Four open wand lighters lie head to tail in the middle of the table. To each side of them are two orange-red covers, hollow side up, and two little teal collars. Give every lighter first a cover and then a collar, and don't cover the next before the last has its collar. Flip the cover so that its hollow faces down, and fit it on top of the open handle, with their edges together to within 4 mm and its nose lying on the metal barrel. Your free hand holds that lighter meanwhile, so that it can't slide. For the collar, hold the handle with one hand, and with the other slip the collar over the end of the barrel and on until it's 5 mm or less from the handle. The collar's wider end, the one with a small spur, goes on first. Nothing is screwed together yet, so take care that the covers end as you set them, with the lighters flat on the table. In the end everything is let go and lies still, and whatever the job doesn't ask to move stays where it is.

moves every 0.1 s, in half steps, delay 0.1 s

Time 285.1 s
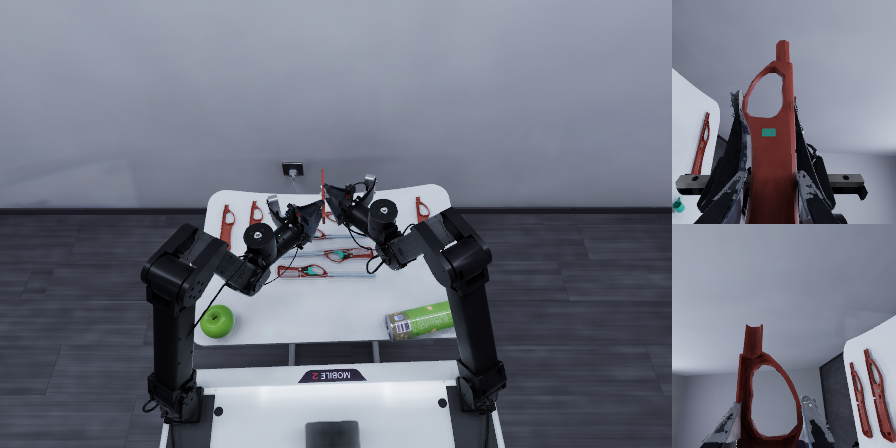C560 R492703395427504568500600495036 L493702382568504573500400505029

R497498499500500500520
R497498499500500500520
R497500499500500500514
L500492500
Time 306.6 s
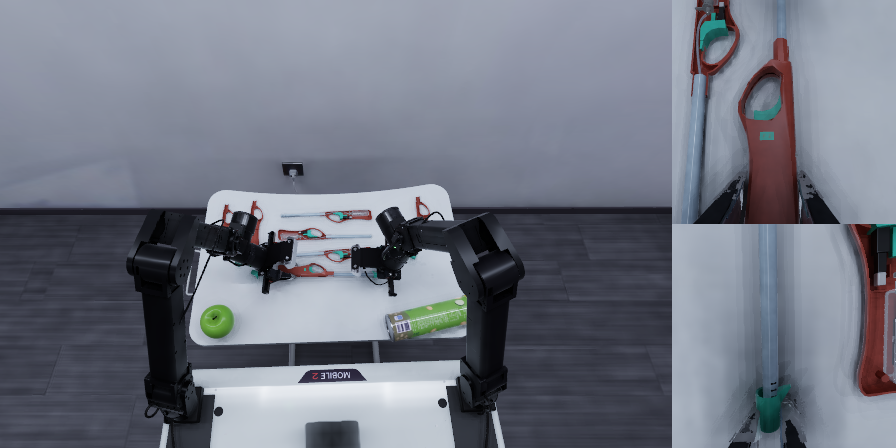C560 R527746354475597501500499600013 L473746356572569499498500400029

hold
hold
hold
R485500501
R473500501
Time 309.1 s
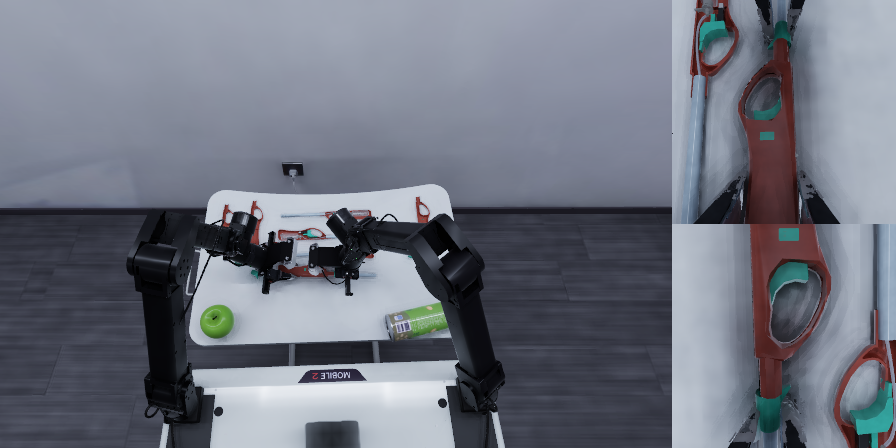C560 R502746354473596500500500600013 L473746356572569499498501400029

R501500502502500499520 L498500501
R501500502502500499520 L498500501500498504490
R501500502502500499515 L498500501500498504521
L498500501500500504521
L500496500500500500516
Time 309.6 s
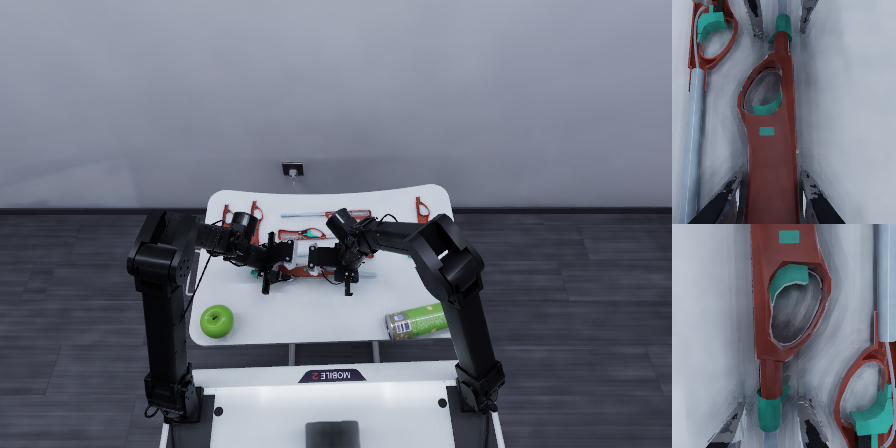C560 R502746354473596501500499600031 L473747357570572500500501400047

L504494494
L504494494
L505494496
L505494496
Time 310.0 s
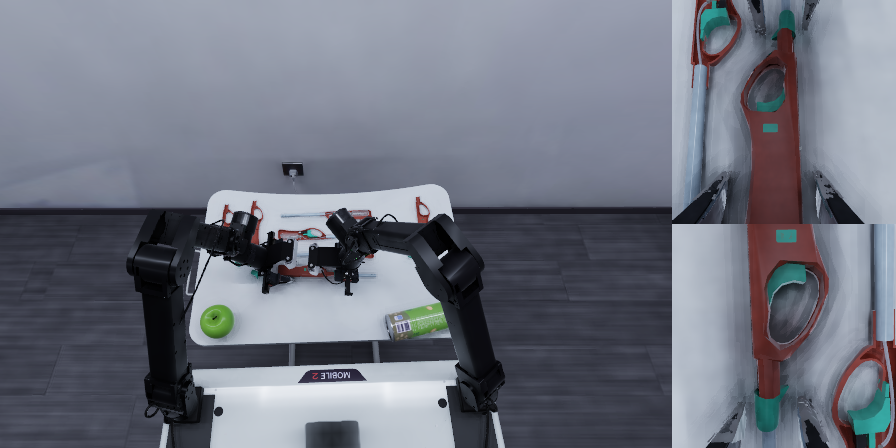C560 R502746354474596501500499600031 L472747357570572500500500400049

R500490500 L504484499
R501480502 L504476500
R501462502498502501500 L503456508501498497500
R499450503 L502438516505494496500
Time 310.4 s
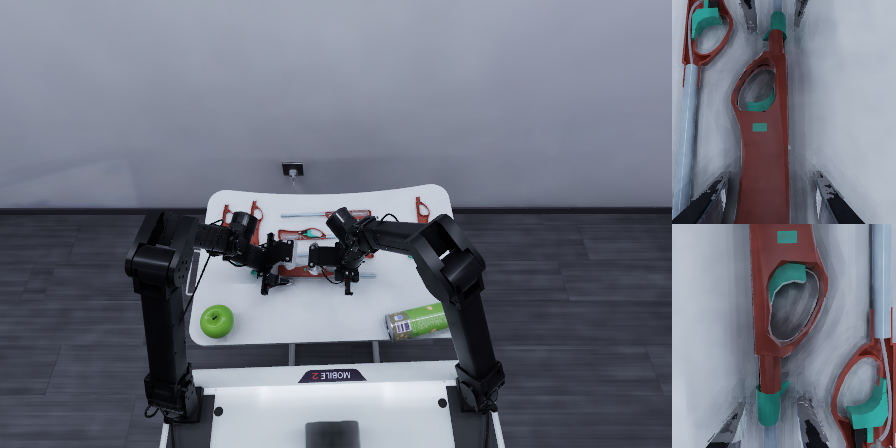C560 R502744354474596501501499600031 L472746355569572498499498400050

R501446502493510511500 L494442530504480494500
R501446504486520520500 L484456538504466494500
R500458504482524526500 L475476543502456495500
R500468504480526527500 L476484551505452496500
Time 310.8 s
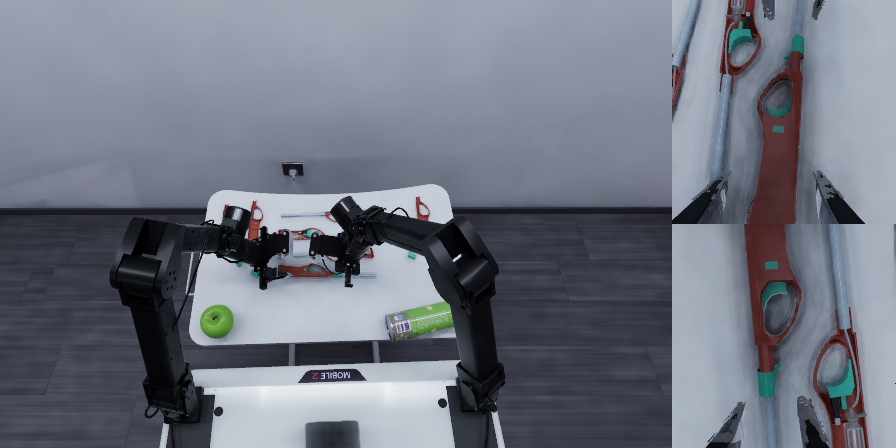C560 R502734357465594500511504599031 L469738359568573510516498401050

R494474502481526528500 L478488555507452495505
R494474507481526530500 L478486555507452495505
R493474509483526530500 L474484556507454495500
R493474509483526530500 L474484556507454495500
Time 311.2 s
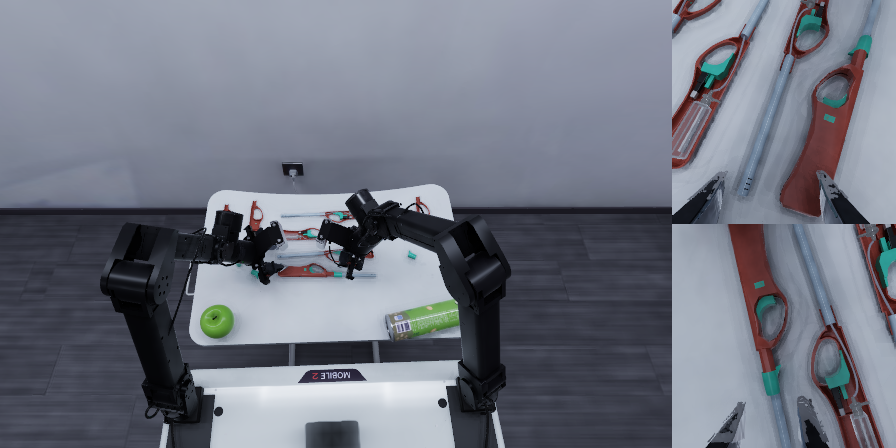C560 R502731358450587497525518595031 L464739365561573529544499410054

R491472510483526530500 L473486555509452495500
R491472510481526530500 L475486554509452495500
R493472511483526530500 L475484554509452495500
R493472511484526531500 L476482556509454495500
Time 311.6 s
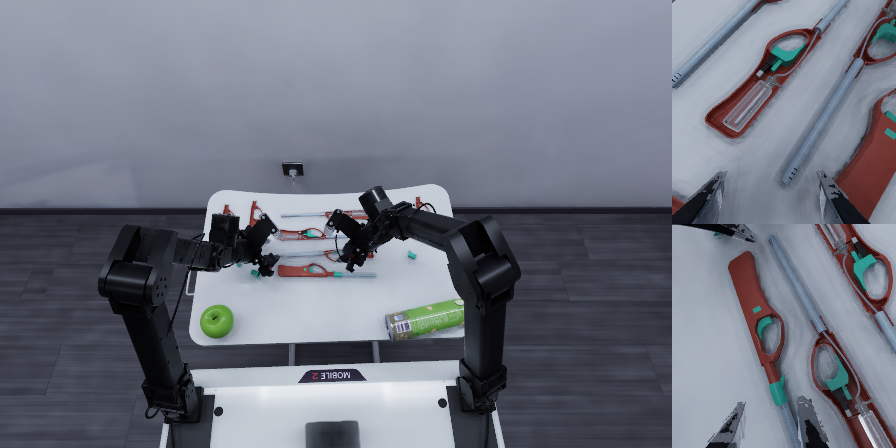C560 R502728359438579498536531588031 L459740371551574544565500424054

R491470512484526531500 L475484554509454495500
R492468514484526531500 L474484552509454495500
R492468514484526531500 L474488550507454495500
R494468513484526531500 L474488550507454495500
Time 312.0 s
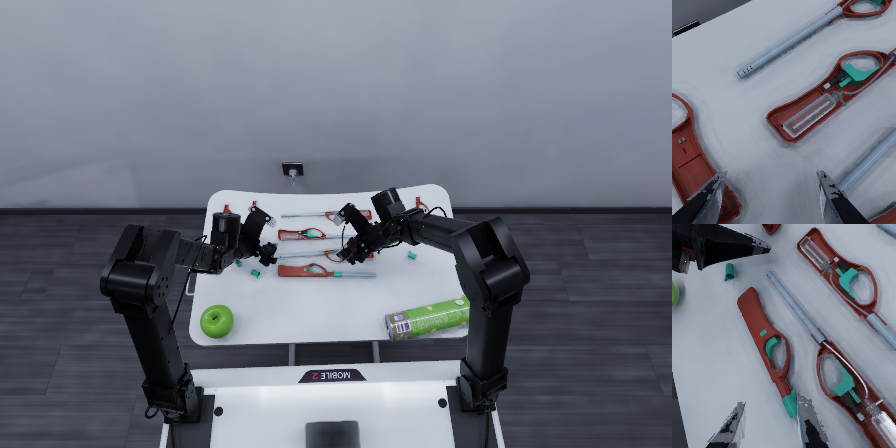C560 R502724361426567502544546577031 L454739378536573557584501446054

R494468513484526531515 L474488552507454495500
R495468515484526531515 L474486552509454495500
R493474511491516521508 L485484540509470495500
R493476511492514520500 L485484535509472495500
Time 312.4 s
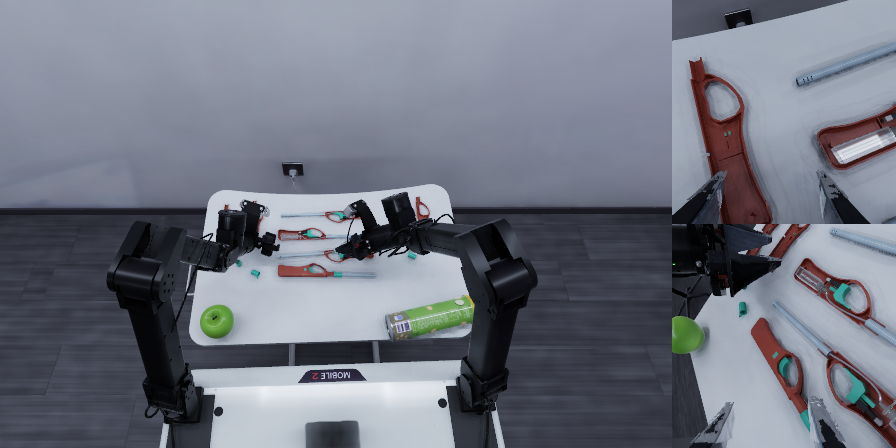C560 R502721363417556509548561563045 L449740384519574565595501470054

R495476508492514520500 L486484537509472497500
R496478508492514520500 L486486537508472497500
R497480510497508514500 L491486529508482497500
R496482508498506511500 L492488524507484495500
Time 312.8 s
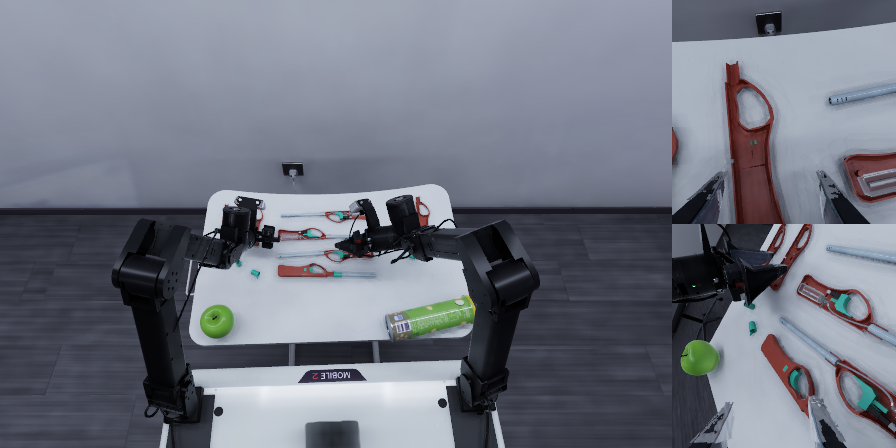C560 R501718364414549514548568555046 L446740387509573568599502485054

R498484505496506512500 L494490524507484495500
R500484504496508512500 L493488526508482497500
R498482507497508514500 L493486528508482497500
R498482507497508514500 L491488527508482497500
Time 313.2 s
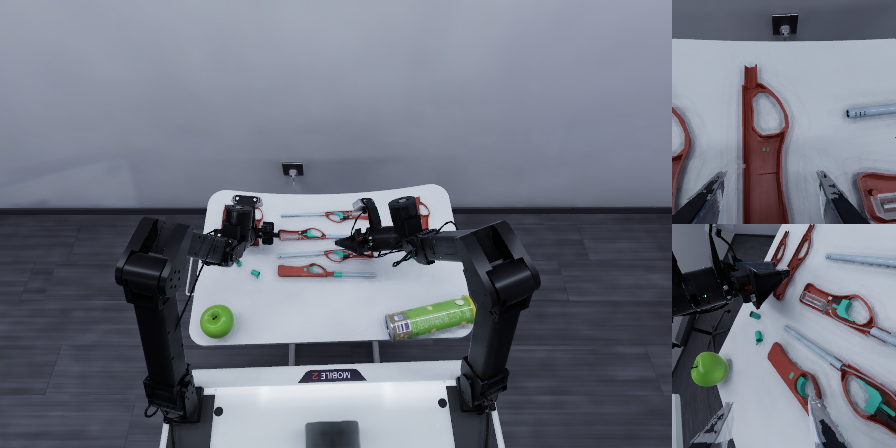C560 R501717365412544518547573549046 L444740390501573569600502496054

R498484505499504509500 L496488523506488498500
R497490503 L498488518506494498500
R498492501 L501488515507498495500
R498492501 L503488514507500495500
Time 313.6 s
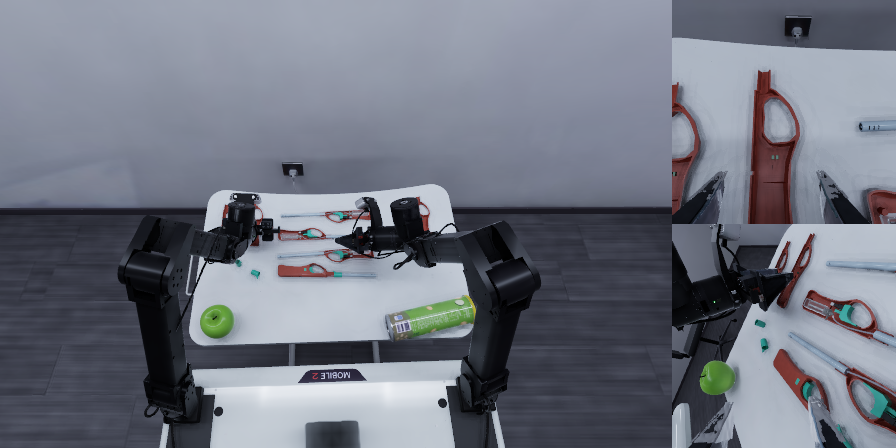C560 R501716365411542520546575547046 L443740391497573568600502501054

R498492501 L503488514508500497500
R498492501 L504486516508500497500
R499496503 L503488514506500498500
L502492510
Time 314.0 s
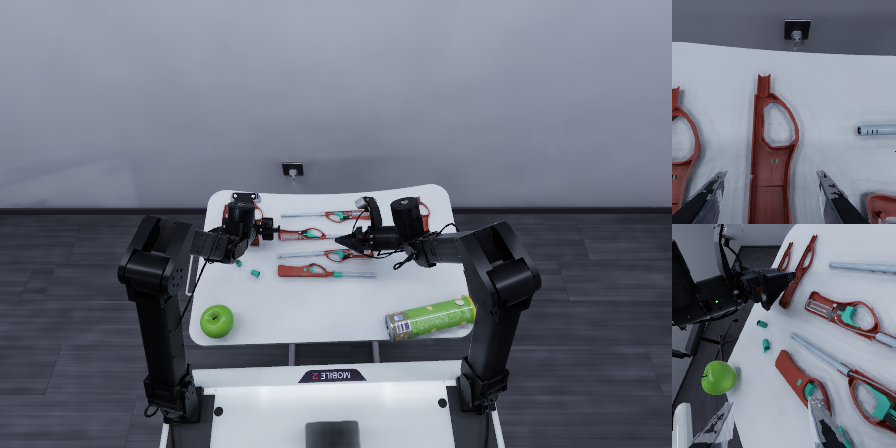C560 R501715365411541519545576548046 L443739392498572570600502501054

L501496504
hold
hold
hold
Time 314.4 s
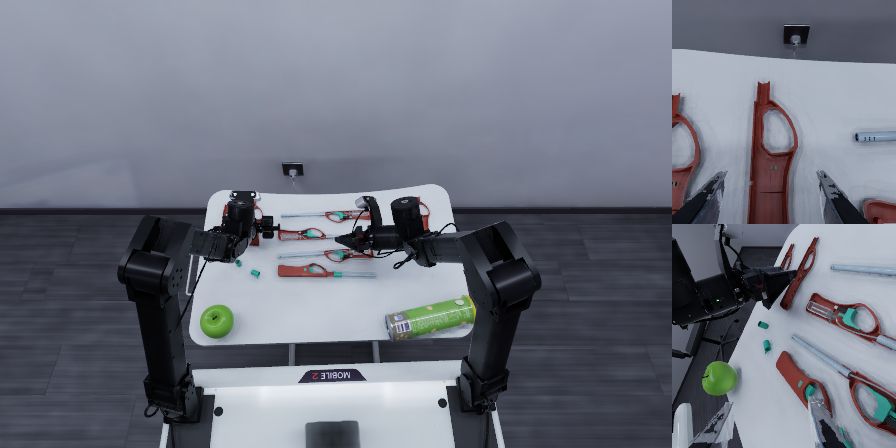C560 R501715366411540520545575548046 L443739392498571570600501501054

R501494504493510511500 L500514517
R501486508488520519500 L499530532
R500480511484526525500 L498534535
R501478515481530528500 L498530530
R502478516481532528500 L500520523
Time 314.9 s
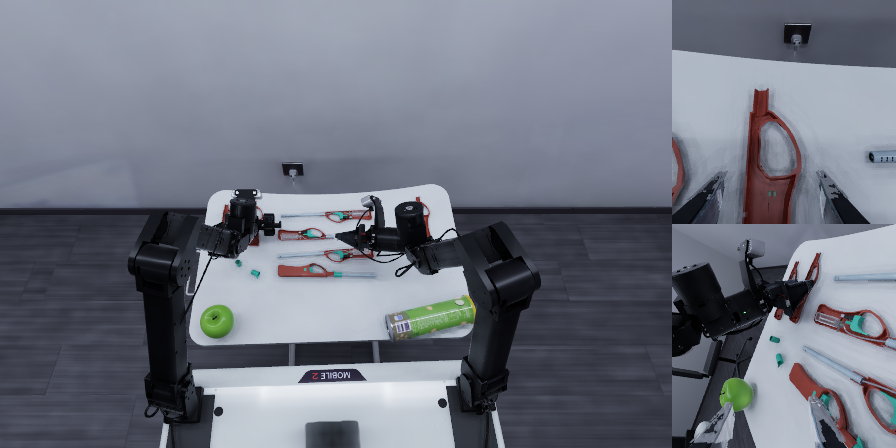C560 R501712367409531527540583538046 L443744398498571570600501502054

R502478518479532529500 L500516517
R501476519481532530500 L499508509
R502476518479534531500 L500502504
R502476518479534531500
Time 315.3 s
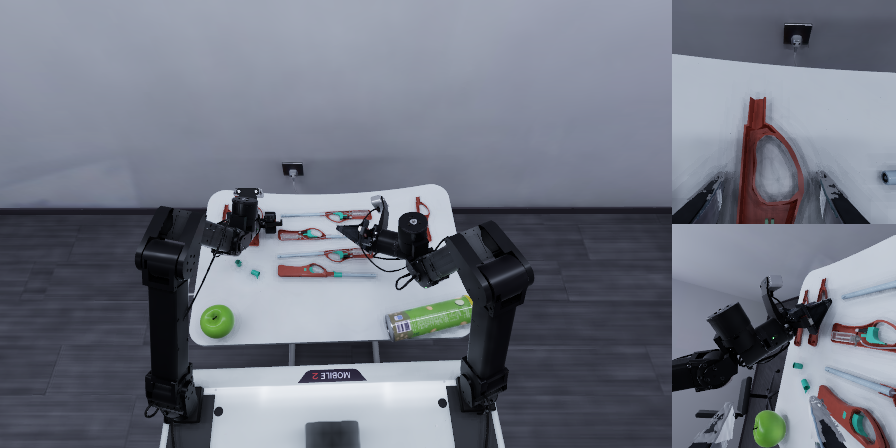C560 R501708369411519541530593521046 L443747400498571570600500502054

R505476519481534530500
R505478519481534528500 L500500500500500500471
R507478519479534531500 L500500500500500500471
R506478517479532531500 L500476500501500497482
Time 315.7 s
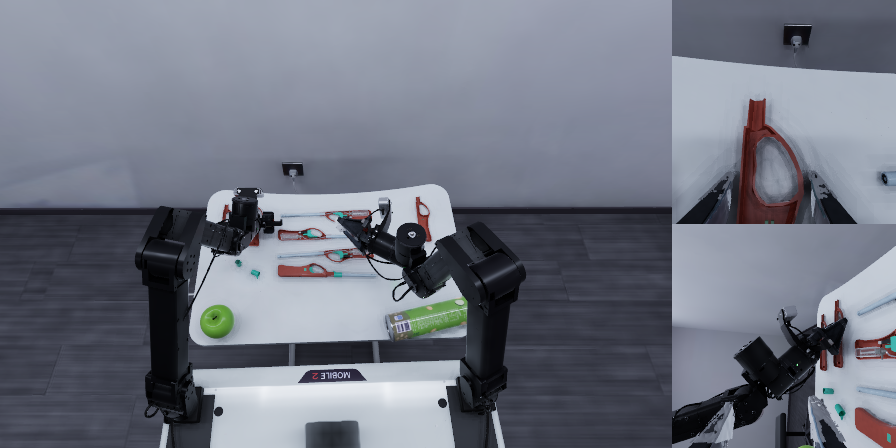C560 R501703372419508558513599504046 L443747400498571570600501502036

R508480516481532528500 L500452500501500497490
R507488512487522517500 L516432498501498485490
R507496506495512508500 L532426495500498472490
R506498504499506503500 L529454492497500475490
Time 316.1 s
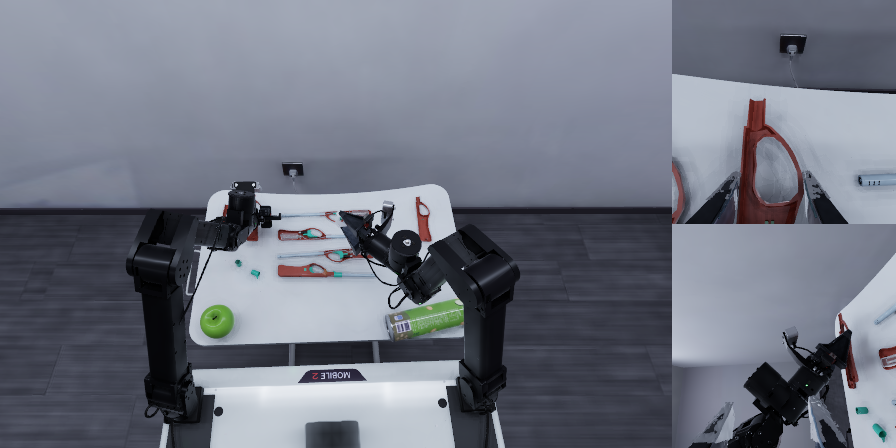C560 R502701374426504567501600495046 L445737401503570571600493502036

R503500503 L535468491498500471490
L543474489497498463490
L553464489499498456490
L559460491500498453490
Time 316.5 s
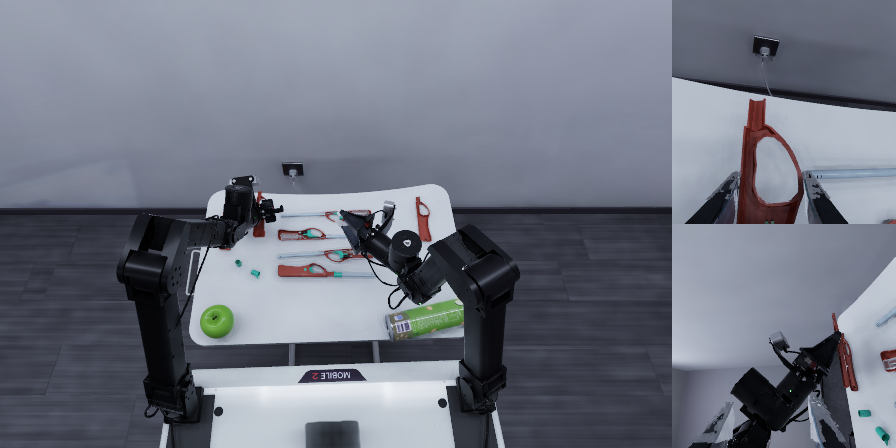C560 R502701374426504568501600495046 L451732400515569571597476503036

L557460492499498451490
L557458494499498451490
L556456494501498451490
L557456492502498452490
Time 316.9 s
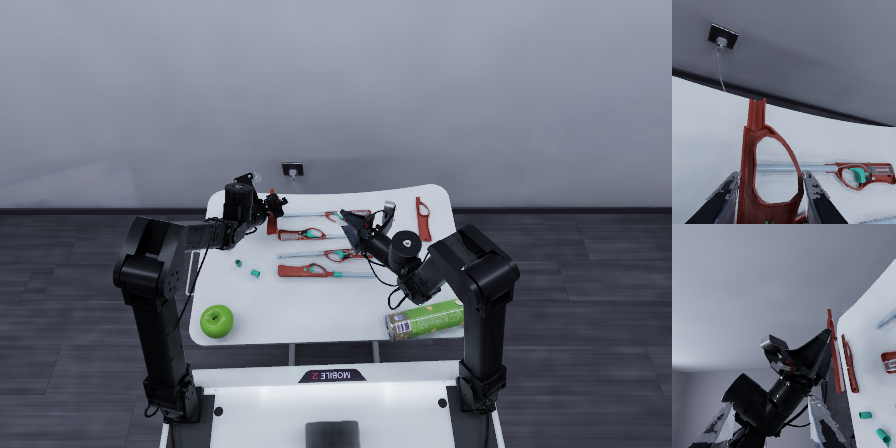C560 R502701374427504568501600495046 L460726399533562571586449505036

L557456492502498452490
L557454494502498452490
L556454494501500451490
L556454494501500451490
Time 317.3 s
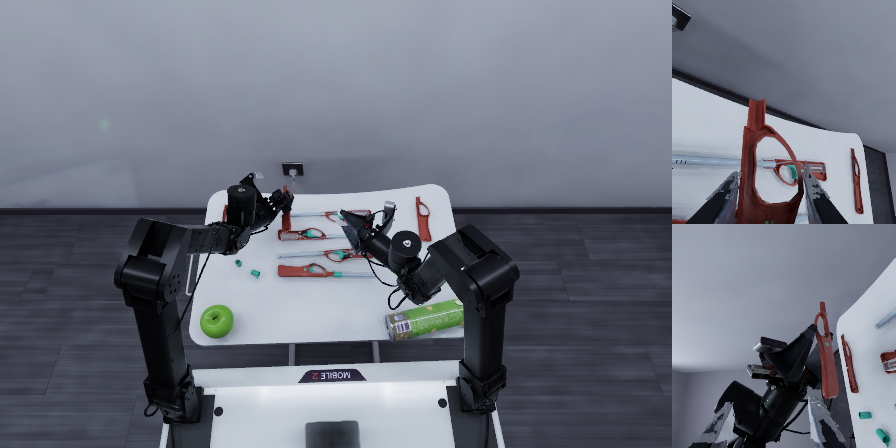C560 R502701374427504568501600495046 L470719398548550572568427506036

L556456494501498451490
L557460492499498451490
L554460491499500451490
L552460491499500451490
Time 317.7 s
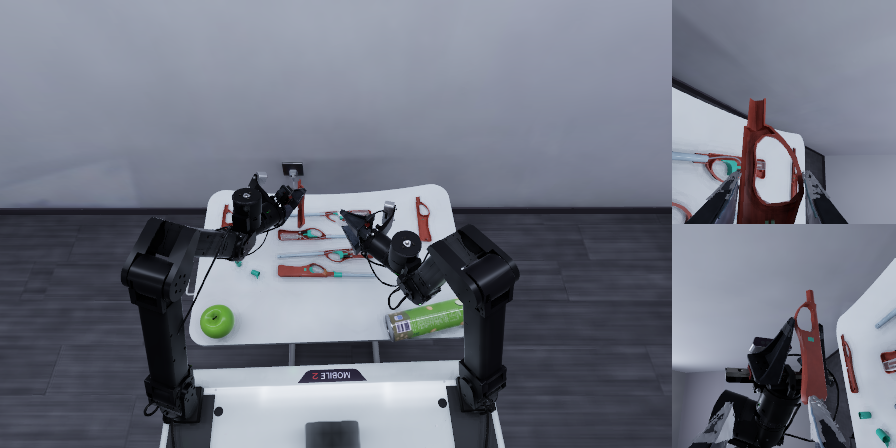C560 R502701374427504568501600495046 L481711397561532573541409506036

L534472494499500468490
L530474495500500472490
L528476496500498472490
L532476495500500472490
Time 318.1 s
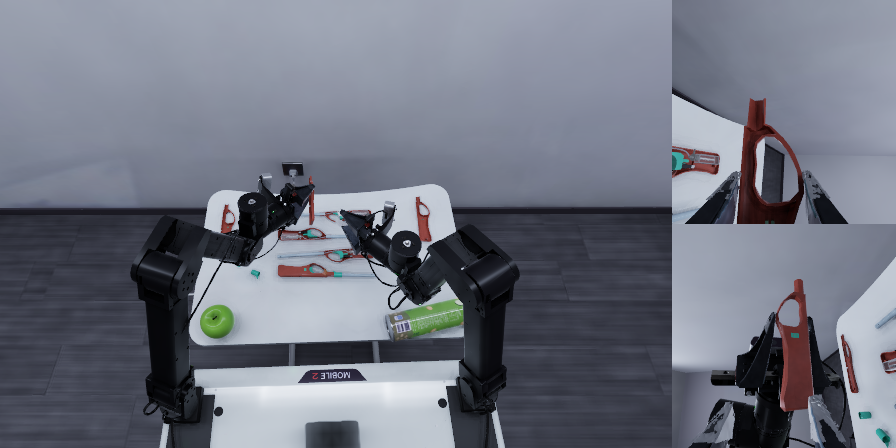C560 R502701374427504568501600495046 L486707396565521573524403506036

L522480496501500480490
L515484499500498483490
L515484499501498485490
L516484498501498485490
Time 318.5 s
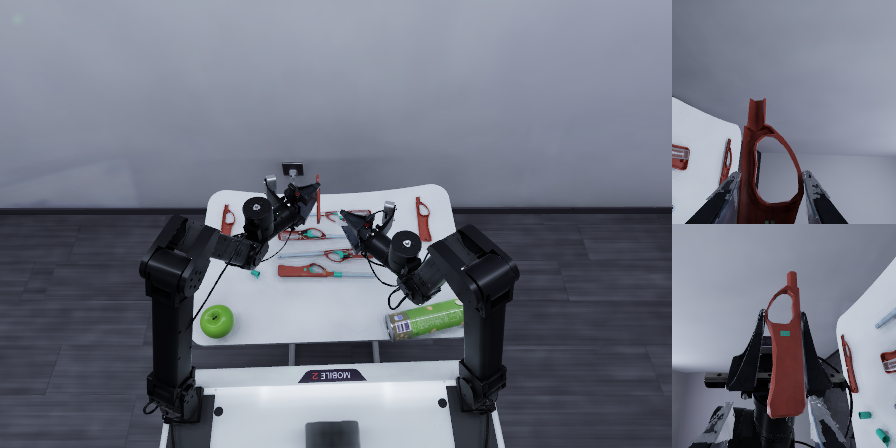C560 R502701374427504568501600495046 L490705396567513573512401506036

L516482498501498485490
L515484499501498485490
L515484499501500485490
L511486500500500489490
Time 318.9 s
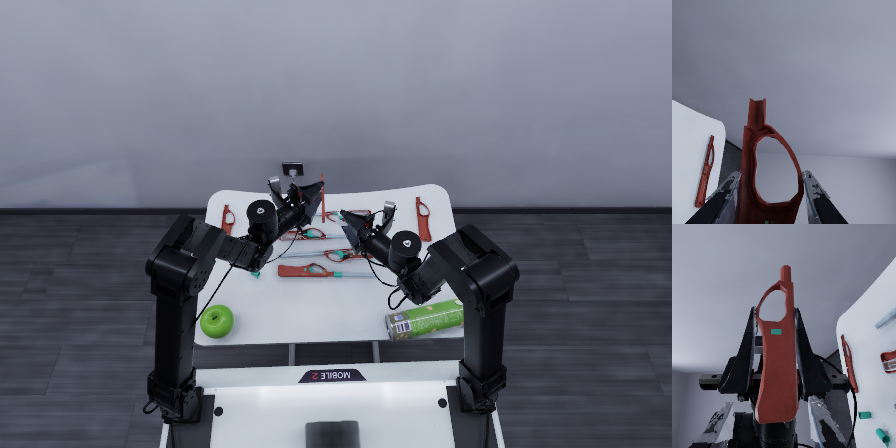C560 R502701374427504568501600495046 L493702395568506573503400506036

L506490500500498494490
L504494500
L502494499
L502496499
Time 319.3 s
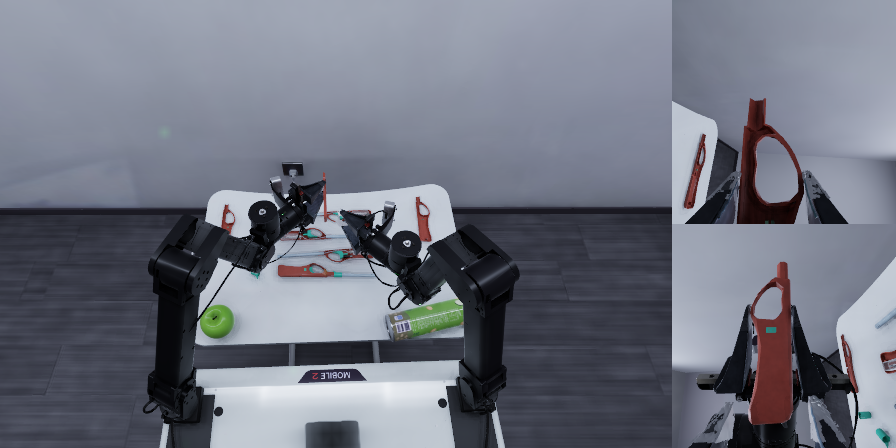C560 R502701374427504568501600495046 L494702395568505573501400507036

L502496499
L502496499
hold
hold
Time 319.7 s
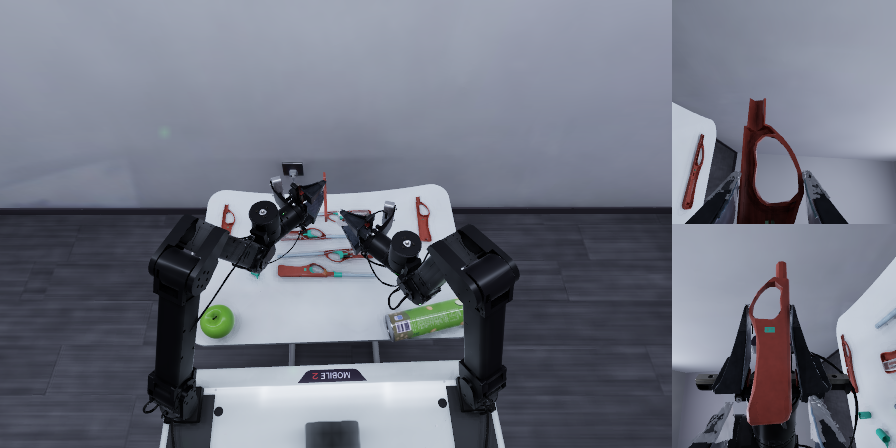C560 R502701374427504568501600495046 L494701395567505574500400506036

hold
R484500514500498500500
R470500528
R463502533
R466506530
R476508522
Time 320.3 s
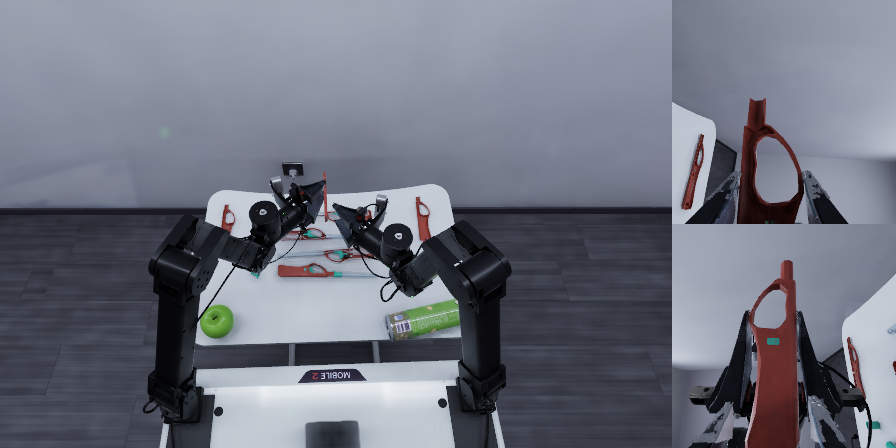C560 R496700380426503567500600496046 L494701395567505574500400506036

R483508517496498500500
R491506510
R497504503
hold
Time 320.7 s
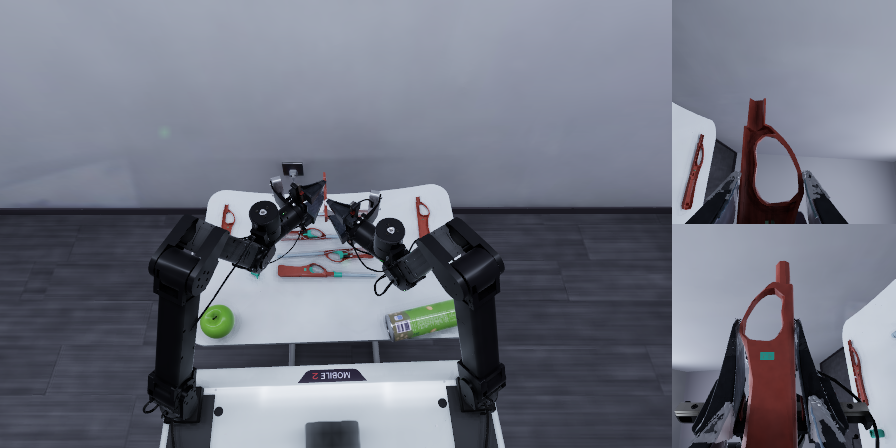C560 R494701382426504567500600495046 L494701395567505574500400506036

hold
R500502500499500498470
R500502500499500498470
R500502500500500500482
